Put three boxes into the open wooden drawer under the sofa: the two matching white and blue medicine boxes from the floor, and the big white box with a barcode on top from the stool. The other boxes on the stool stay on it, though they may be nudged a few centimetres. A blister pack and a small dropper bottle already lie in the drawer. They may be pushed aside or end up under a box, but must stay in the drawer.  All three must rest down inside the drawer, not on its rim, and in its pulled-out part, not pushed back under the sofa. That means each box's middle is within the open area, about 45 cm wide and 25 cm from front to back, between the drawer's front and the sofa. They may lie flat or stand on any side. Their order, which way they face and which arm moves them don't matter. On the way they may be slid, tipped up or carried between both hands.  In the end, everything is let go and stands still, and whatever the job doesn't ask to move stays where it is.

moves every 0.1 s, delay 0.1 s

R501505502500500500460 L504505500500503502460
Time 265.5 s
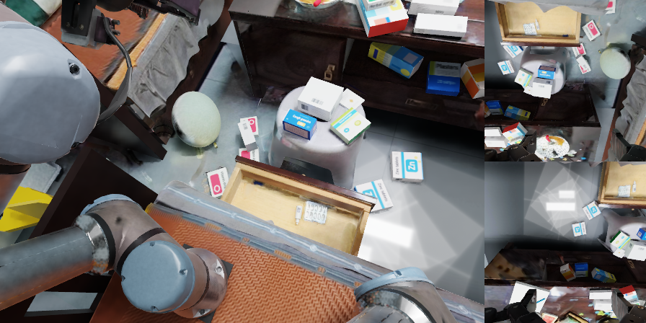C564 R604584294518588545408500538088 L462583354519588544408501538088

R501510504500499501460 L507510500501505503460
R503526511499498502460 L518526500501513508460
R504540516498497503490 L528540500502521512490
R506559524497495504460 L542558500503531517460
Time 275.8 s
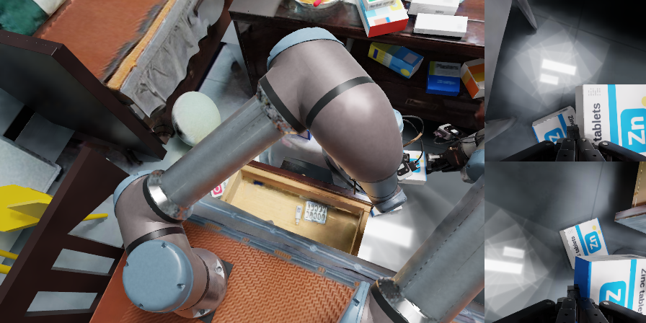C564 R606762346463593506409463518000 L577762351521598497596479482000

R431448471492506496500 L438447475491506493500
R421440466491507495500 L428439471490507493500
R414443463490507495500 L421442469489507492500
R410448461490507495500 L418447467489507492500
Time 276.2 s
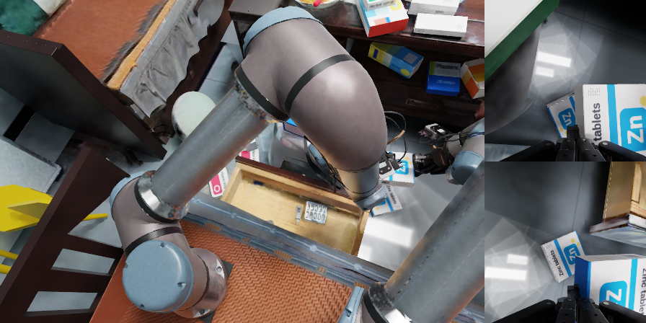C564 R592750340467594502409467524000 L563751346525596489594473479000

R408462460490506495500 L415460466488506492500
R407473459490506495500 L414472464488506492500
R406483458489505495500 L413481464488505492500
R406489458489505496500 L413487463488505492500
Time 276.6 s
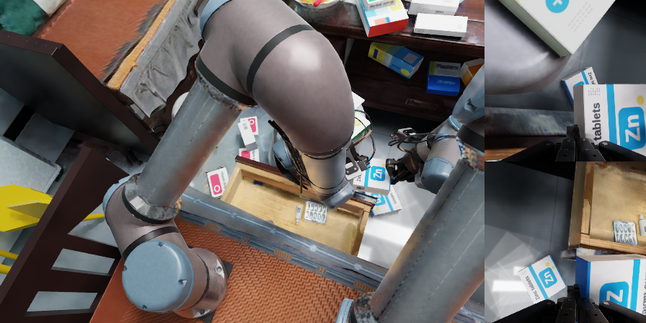C564 R571740331471596496409474531000 L542741338529593479591466478000

R405492458489505496500 L413491463488505492500
R405494459489504496500 L413492463488504492500
R405494459489504496500 L413493463488504493500
R405495459489504496500 L413493463487504493500
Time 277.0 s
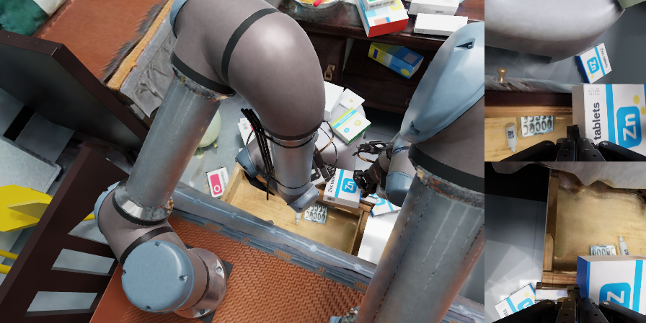C564 R548738321475596488409481537000 L521739330534589468588459478000

R409498460489504496500 L416498464488503494500
R413502462490504497500 L420501465488503494500
R430517471492503498500 L437517473490502495500
R446532479494502499500 L452531480492502496500
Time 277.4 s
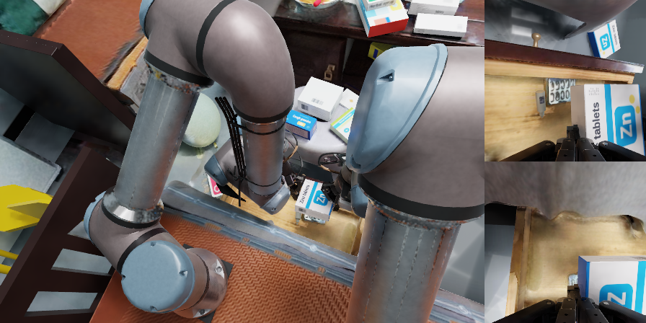C564 R527737312478595480410488542000 L500738322537583459585452479000

R464549488496501500500 L470548488495501497500
R477561496 L483560495497501498500
R486566501 L491565499
R490568503 L496567501
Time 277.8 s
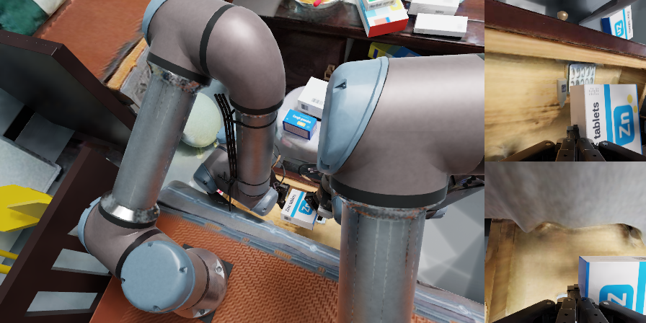C564 R518747309479595476410491543000 L490748319538581455584450481000

R492560502 L498559500
R493552500 L499551498
R493542497 L498541495
R493534494 L498533493
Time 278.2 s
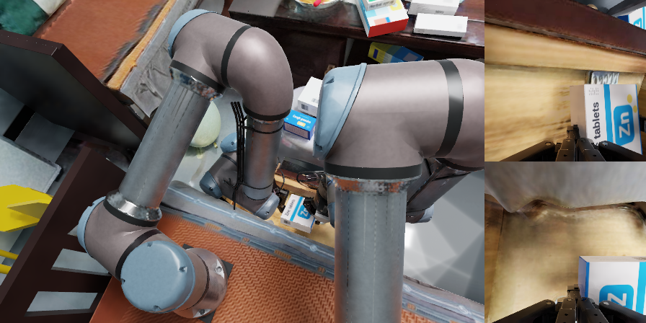C564 R516762309479595476410491544000 L489763320538580454584449481000

R495526493 L495525493
R498520493 L493519494
R503507493 L492513497499500501500
R507496493 L490509500500500503500
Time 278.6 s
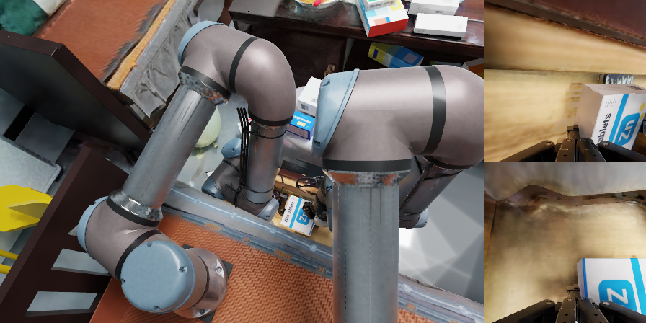C564 R516768307478595476410490543000 L489769319539580454584449480000

R511479493 L494506502501501506500
R513465492500499500500 L498505503501501509500
R518460494 L509504499501502510500
R522461493 L520502495501502510500
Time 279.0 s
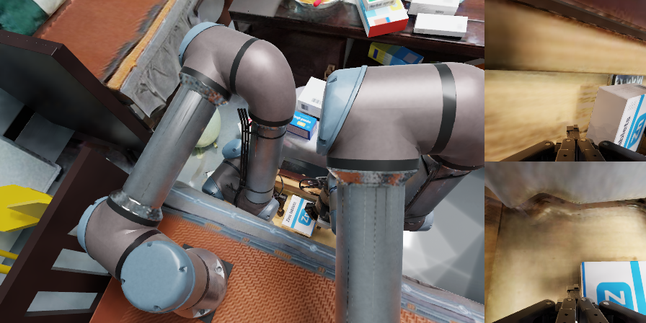C564 R518765306478595476410490543000 L487771319535582455585452480001

R528467493 L532502489500502510500
R532474493 L540501484499502509500
R536479493 L546500480498502508500
R538482493 L549500478498502508500
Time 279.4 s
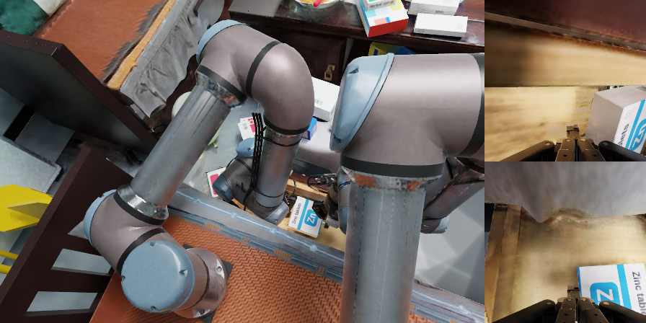C564 R524756305478595477410490543000 L494772317528585454589459478001

R538484493 L550500477498503508500
R537485493 L549500477498503508500
R531488494 L541500480498502507500
R525490495 L533500484498502505500
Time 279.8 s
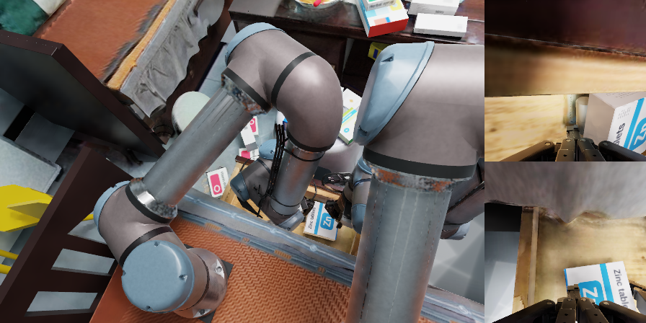C564 R533752303478595477410490543000 L506771312521585452591464477001

R517494496 L522500489499501504500
R510496497 L513500493
R505498498 L507500496
R503499498 L503500497
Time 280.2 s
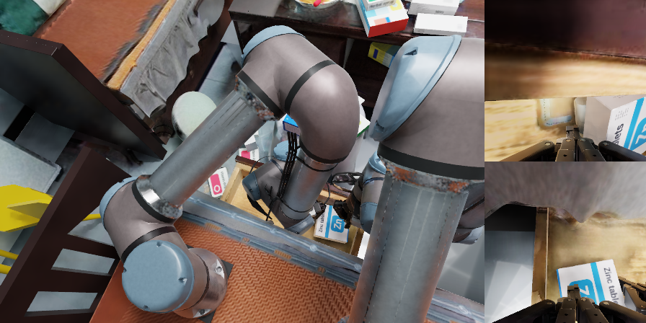C564 R538750302478595477410490543000 L512771309518585451591467476001

hold
hold
hold
hold
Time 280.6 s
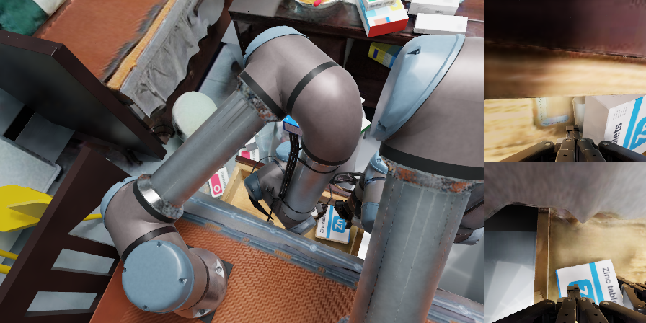C564 R538750302478595476410490543000 L513771309517586451592468476001

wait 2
R502500501 L498496501
R505499501 L497491502
R513497503501501501500 L497477505501501501500
R521494505501502502500 L497464508503503502500
R531494507502506503500 L507450514504507503500
R538493507503511504500 L518441520505512503500
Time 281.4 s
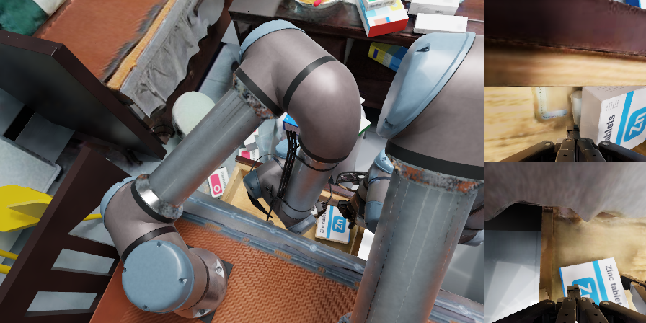C564 R541749302477595477410489543000 L512767310516586452592469475001

R544496508503518504500 L539437528506520503500
R548499508504524504500 L556436534506526503500
R551505510504530504500 L573445541507531503500
R553511512505535504500 L585454545507535503500
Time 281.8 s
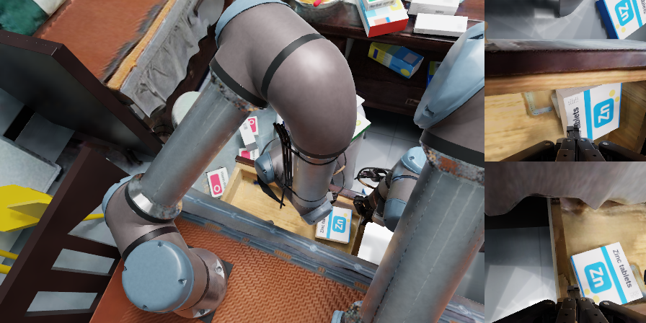C564 R551748304472594483417485554000 L520753316507589454588473461001

R554520514505538505500 L594471549507538502500
R554527516506540505500 L600484551507540501500
R552533519506540504500 L598503553507540500500
R551538522507539503500 L593518554507539500500
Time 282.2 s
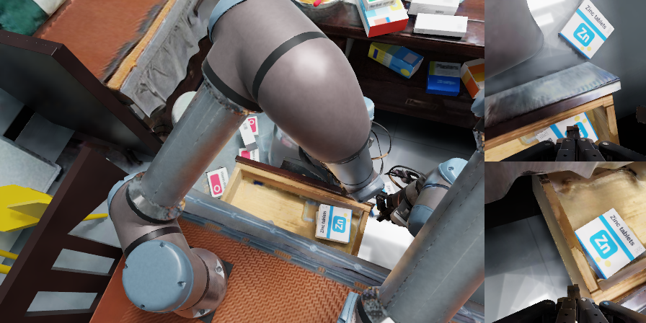C564 R564752307465594496438480576000 L542745328492591460572478434001

R547543523507537503500 L580540556506537499500
R543546523507535502500 L569557558505534498500
R538550522506532502500 L557572558504531498500
R533552521506529502500 L548582558503528498500
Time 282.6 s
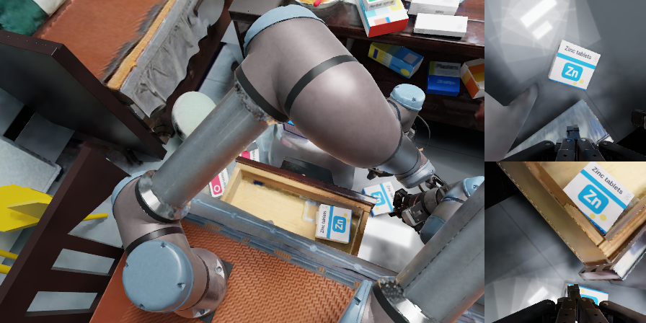C564 R575762313464592513465474590000 L562753341482593469548481414001

R527557517505524501500 L539587548502523498500
R522561513505520501500 L532588540501519498500
R516563506504514501500 L522582525501513498500
R512562501502509500500 L515576513500508499500
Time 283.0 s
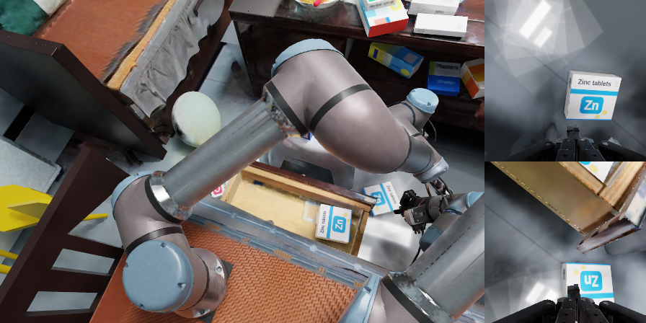C564 R583775317467591524485470594000 L573772353478594476529482406001

R508552499501505500500 L509560505500505500500
R505542498 L505547500
R503528498 L502531498
R501517499 L501519498
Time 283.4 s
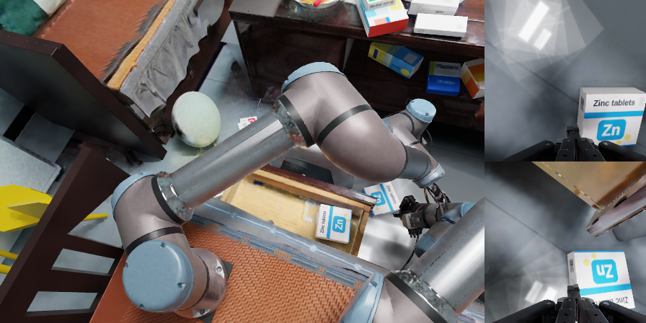C564 R585788317469591527490468594000 L577787355477595477524483404001

R501509499 L500511499
R500505500 L499506499
R500503500 L499504499
L499503499
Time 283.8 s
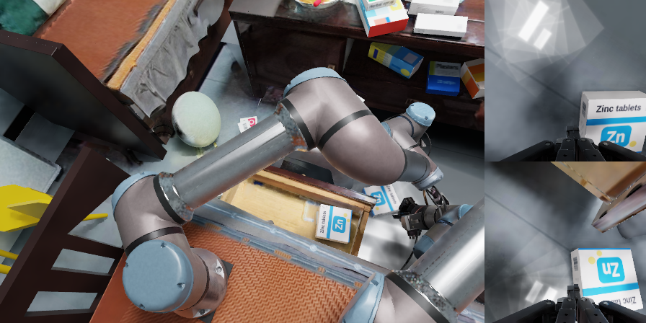C564 R585791317469591527491468594000 L577790355477595477523483404001

L499502499
L499502500
L499502500
L499502500
L499502500
L499502500
L499502500
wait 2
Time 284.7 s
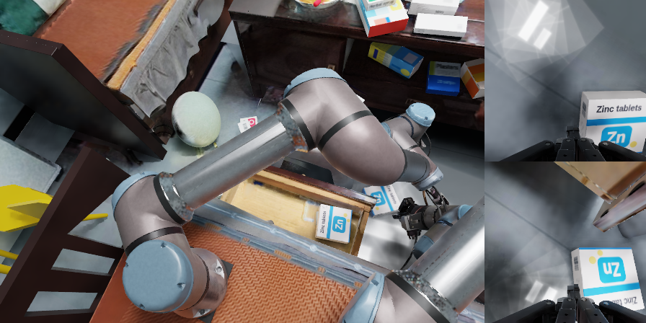C564 R585791317469591528491468594000 L577791355477595477523483404001

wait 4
R499503500 L499503500
R498506499 L498507500
R496516498 L495516499
R493524498 L493524499
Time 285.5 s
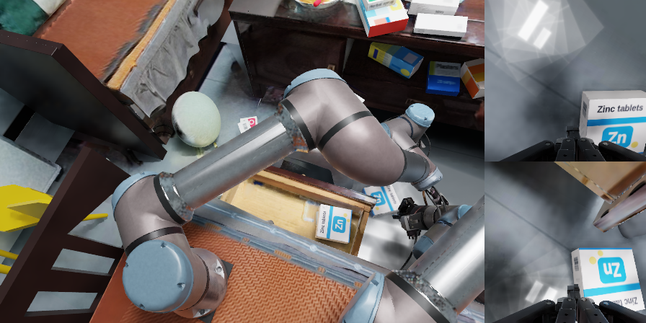C564 R585792317469591528491468594000 L576792355477594477523482404001

R492529500 L492528497
R490531502 L492531495
R491526507 L495525491
R492519511 L497519487
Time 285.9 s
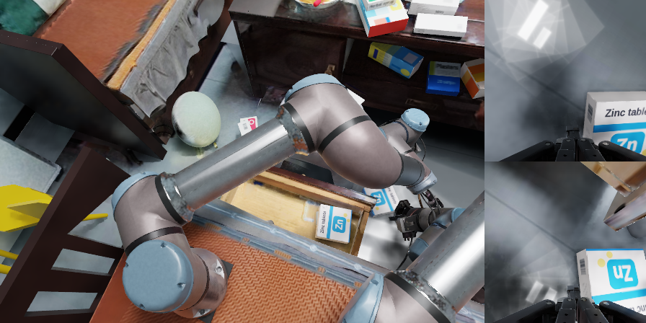C564 R583798317469591528491468594000 L574798354477594477523482404001

R494512513 L500511485
R495507514 L502506484
R497504511 L501503487
R498502508 L501502490
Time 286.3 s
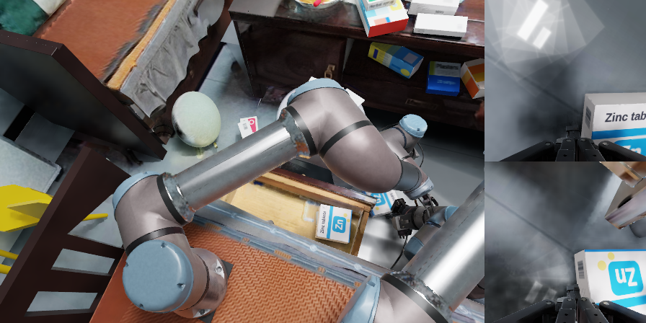C564 R582802320469591528491468594000 L574801351477595477523483404001

R500499504 L502499493
R501497501 L504496494
R506485498 L508485492
R511474496 L513473490
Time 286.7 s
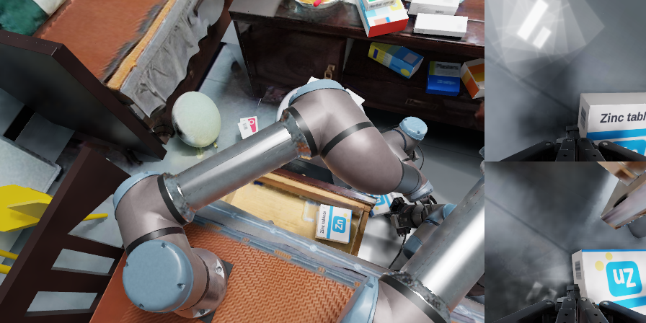C564 R581802320469591527491469595000 L574802350476594477523483404000

R517452494501497500500 L516451488500497500500
R520434493501495501500 L518433486499495500500
R522413493500492501500 L517412485498492501500
R523397492500490502500 L516396484498490501500
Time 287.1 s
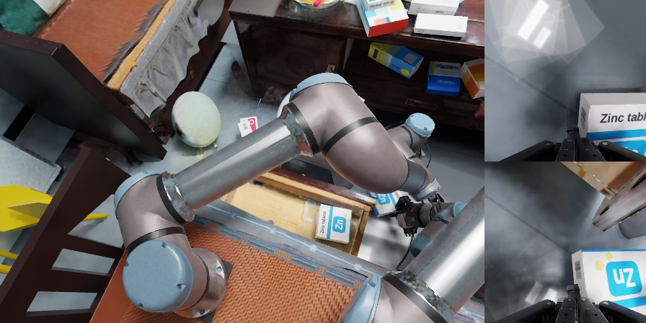C564 R585792319468591527489469594000 L577792348477594477525483405000

R523389492500489502500 L515388484498488501500
R523386492499488502500 L514384483497487501500
R519402493500489501500 L511401485498489501500
R515420495500491501500 L509419487498491500500
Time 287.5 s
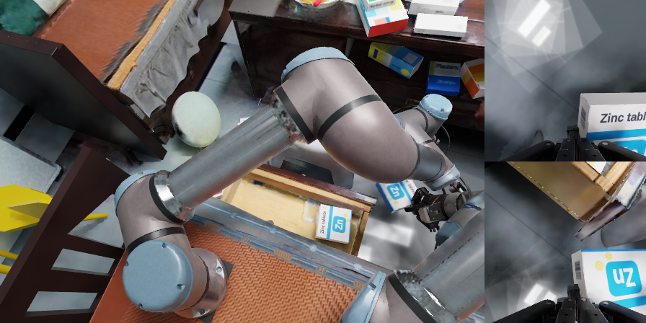C564 R590767317464590523482469593000 L580767346478594474534482408000

R509446497500494500500 L507445490498494500500
R505467498500496500500 L505466492499497500500
R503482499 L504480494
R501491500 L503489495
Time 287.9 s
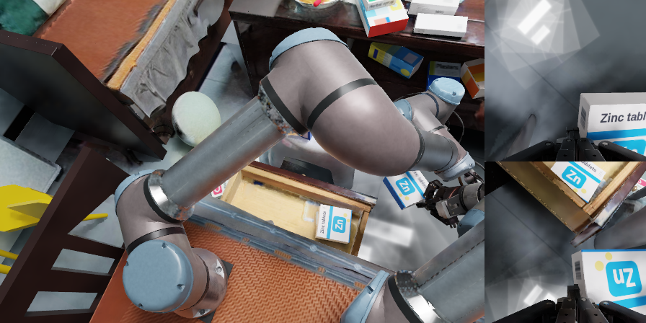C564 R593752316462590520476469592000 L581752344479593471540481410000

R501495501 L503493496
R501498501 L503495496
R501498501 L503496497
L503497497
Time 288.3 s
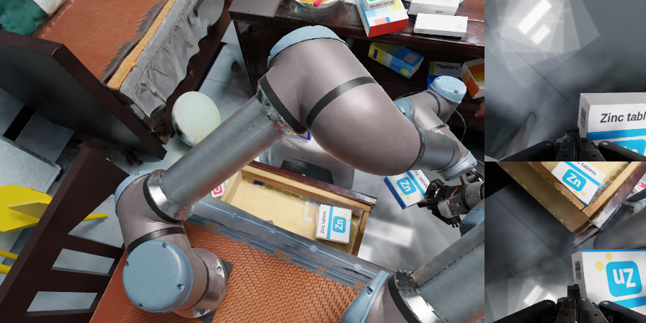C564 R593750316462590520475470592000 L581751344479593471540481410000

L503497497
L503497497
L503497497
L503497497
L503497497
L503497497
L503497497
L503497497
R493495501500498500500 L495493495499498499500
R486491500500497500500 L486488494499496499500
R467480499500491500500 L463478491499491499500
R451471498500487500500 L442469488498486499500
R436471498499483499500 L424469486498483498500
R426474498499480498500 L412472485498480498500
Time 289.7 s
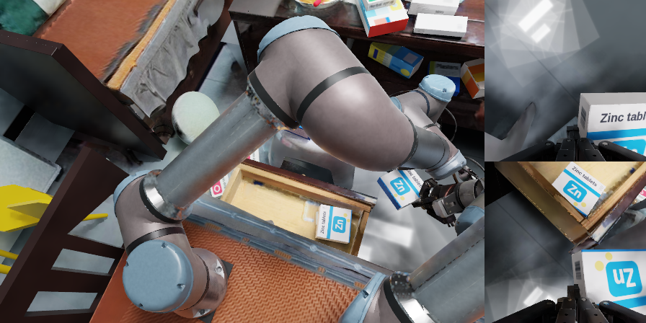C564 R587747315461591517470470591000 L573747342481593469546481413000

R420483499499479497500 L405481484499479497500
R417490499499478496500 L402488484500479497500
R415496500499478496500 L401494484500479497500
R414499500499478496500 L401497484501479496500
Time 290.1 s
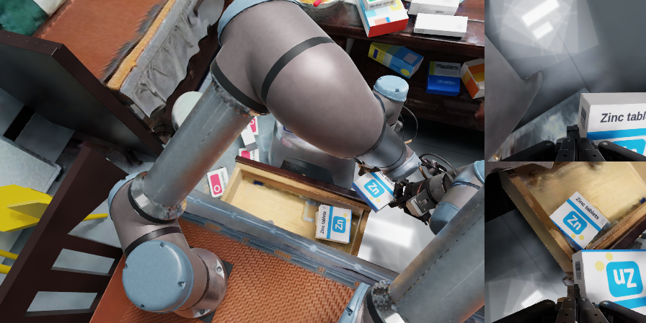C564 R568742315461592509454472584000 L550743340488593466560480422000

R414500501499477496500 L401498484501478496500
R414501501500477496500 L402499485501478496500
R413501502500477495500 L402499484501478496500
R413502503500478495500 L403499485501478497500
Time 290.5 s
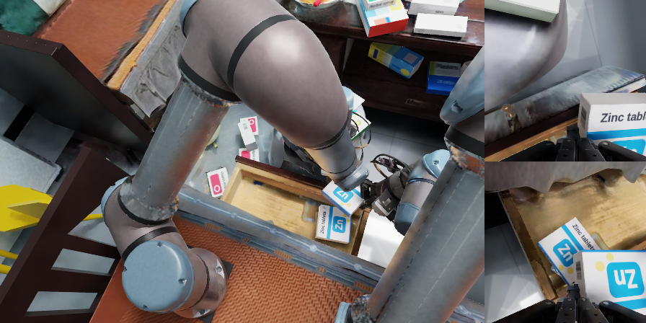C564 R547742315463593501438475575000 L525743336496594465572479434000

R412502503500478495500 L403499485501479497500
R412502503500478496500 L403499484502479497500
R411503503500478496500 L404500484502479497500
R411503503501478496500 L404500484502479497500
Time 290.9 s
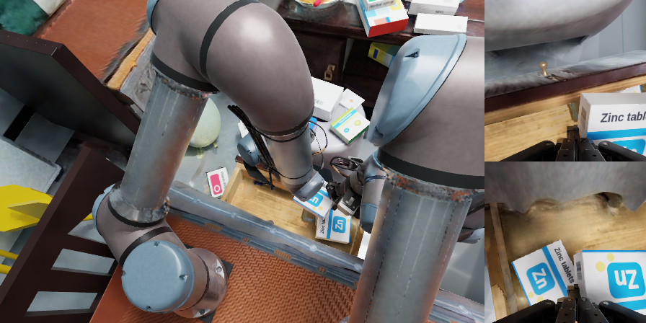C564 R527743316468594494425478562000 L501743333504594466582478448000

R419510503501480496500 L414508486502481497500
R427518503501482497500 L423516487501483498500
R445534503501487498500 L444532491501487498500
R461548504500491498500 L462546495501491499500
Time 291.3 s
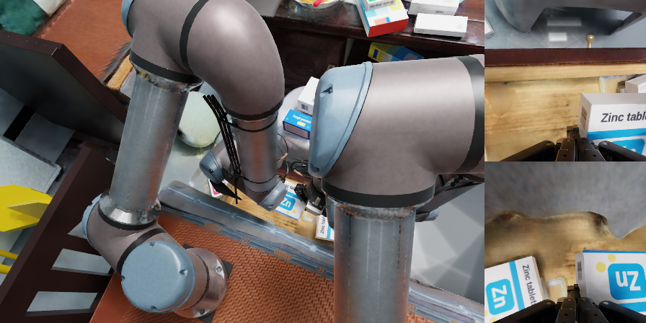C564 R507745317472595489414480548000 L479745330511595469589477461000

R475560504500495499500 L477558499501495499500
R485567505 L487565501
R491564504 L494562503
R494558503 L497558503
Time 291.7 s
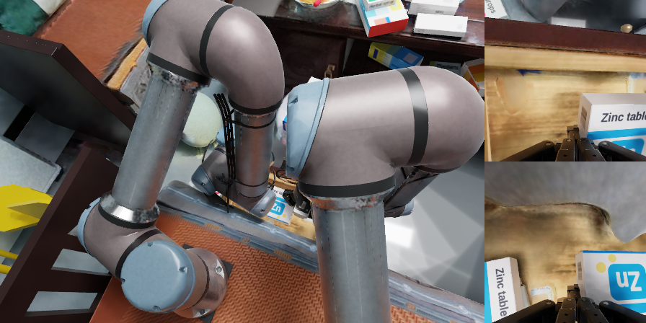C564 R500758317474596487412482543000 L471758329513595471591477466000

R499544501 L496544503
R502532499 L495531504
R505519498 L492512504
R507511497 L489496505
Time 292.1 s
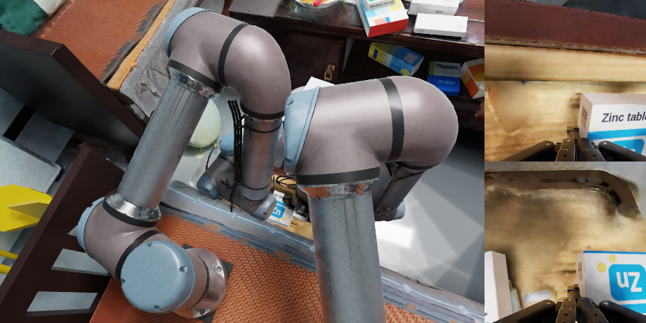C564 R499769318474596488412482543000 L470770330513595471591477466000

R504506498 L488477505
R500502499 L488463506
R489501503 L488459508
R478500508 L487461509
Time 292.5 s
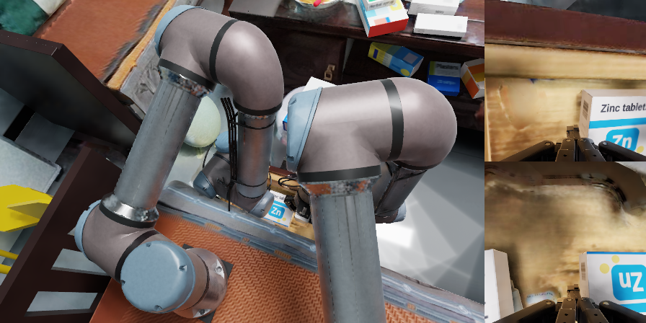C564 R500771317474596488412481543000 L468766331514595471591476466001

R466500513 L486468511
R457500518 L485474512
R453500520 L485479512
R451501520 L485482512
